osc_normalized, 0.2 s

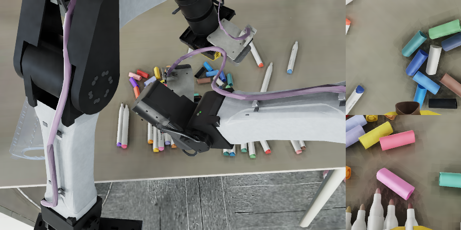R 287 155 51, 73 18 -66, 21 -98 -3, 4. L 388 70 127, 15 -35 -92, -72 60 -35, 11. Camera -79 110 606, 52 8 -85, 8 -100 -4

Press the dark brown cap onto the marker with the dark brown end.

[-0.001, -0.001, -0.011, -0.005, 0.003, 0.000, 0.93, 0.001, -0.001, 0.007, 0.001, -0.013, 0.001, 1.00]
